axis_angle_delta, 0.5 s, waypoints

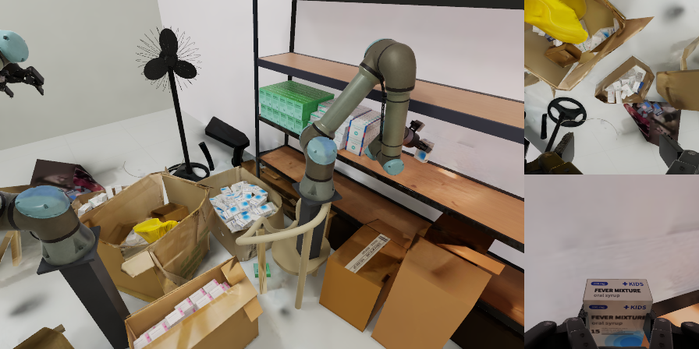R 31 -1079 749, 0 -87 -50, -100 0 0, 55. L 371 529 1087, 48 -2 -88, 2 100 -2, 87. Camera -802 60 1399, 77 -27 -57, -33 -94 0

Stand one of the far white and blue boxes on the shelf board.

right position: 0.0 0.0 -0.6; gripper: 1.5
